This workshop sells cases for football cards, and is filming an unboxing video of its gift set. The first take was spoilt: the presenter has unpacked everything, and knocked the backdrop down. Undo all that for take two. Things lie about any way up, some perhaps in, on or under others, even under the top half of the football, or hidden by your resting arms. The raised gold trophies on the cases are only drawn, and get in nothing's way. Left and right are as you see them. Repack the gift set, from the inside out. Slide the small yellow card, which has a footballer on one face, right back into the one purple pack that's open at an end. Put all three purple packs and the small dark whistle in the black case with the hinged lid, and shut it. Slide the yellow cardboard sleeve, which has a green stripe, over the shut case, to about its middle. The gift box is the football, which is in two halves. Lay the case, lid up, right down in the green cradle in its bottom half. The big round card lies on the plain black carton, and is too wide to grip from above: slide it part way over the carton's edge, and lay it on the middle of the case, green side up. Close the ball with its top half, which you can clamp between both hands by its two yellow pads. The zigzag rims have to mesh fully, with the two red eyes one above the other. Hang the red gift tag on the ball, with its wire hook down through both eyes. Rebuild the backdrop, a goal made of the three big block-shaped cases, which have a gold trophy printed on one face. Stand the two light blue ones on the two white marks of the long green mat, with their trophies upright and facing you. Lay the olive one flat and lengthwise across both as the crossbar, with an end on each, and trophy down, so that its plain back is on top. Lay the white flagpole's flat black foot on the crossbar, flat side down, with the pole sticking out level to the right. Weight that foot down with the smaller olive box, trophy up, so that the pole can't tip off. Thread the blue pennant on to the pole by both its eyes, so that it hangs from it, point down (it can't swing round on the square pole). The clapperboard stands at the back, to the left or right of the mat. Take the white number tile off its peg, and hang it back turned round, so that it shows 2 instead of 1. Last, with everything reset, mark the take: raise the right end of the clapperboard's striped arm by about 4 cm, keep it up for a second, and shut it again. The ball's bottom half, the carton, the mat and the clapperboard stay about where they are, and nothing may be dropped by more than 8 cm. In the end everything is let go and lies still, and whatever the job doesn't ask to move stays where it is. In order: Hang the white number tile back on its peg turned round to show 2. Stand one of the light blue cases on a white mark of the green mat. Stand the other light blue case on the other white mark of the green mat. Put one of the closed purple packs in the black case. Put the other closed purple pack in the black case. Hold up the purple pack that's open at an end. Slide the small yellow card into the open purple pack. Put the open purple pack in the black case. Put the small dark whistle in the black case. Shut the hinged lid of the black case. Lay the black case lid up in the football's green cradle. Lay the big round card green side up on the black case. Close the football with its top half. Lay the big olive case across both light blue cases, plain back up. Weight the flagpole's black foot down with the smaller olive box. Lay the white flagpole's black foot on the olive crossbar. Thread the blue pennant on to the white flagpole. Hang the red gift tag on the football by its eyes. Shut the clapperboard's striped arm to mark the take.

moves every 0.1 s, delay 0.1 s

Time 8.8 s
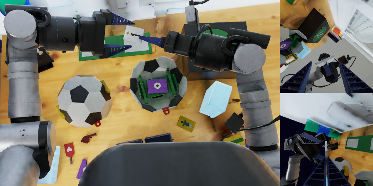C575 R494660331411520541529595515005e569650242 L491660333591536521513427567066e430640257

R500500500456510520496e504499500 L499502499
R501503500456510519496
R500501500456510520496
R500501499455510521496
R501502500455510520496
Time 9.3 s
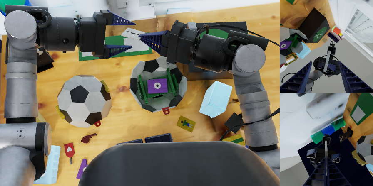C575 R494659331411520540488576436005e569650241 L491661333591536520514427567066e427639256

R501502500456510520496
R501501499456510520496 Le493498500
R501502499456510520496e507501492 Le492498500
R500501499459510519496e508501493 L499502500
R500503498461509517496
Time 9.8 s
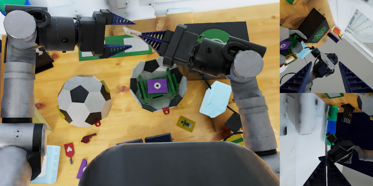C575 R494659332411520541458496410005e570651239 L491660333591536520514427567066e426639256

R500501498466507515496
R501501499471506513496
R501502499476505510496
R500502499481504508496
R501501499487503506496
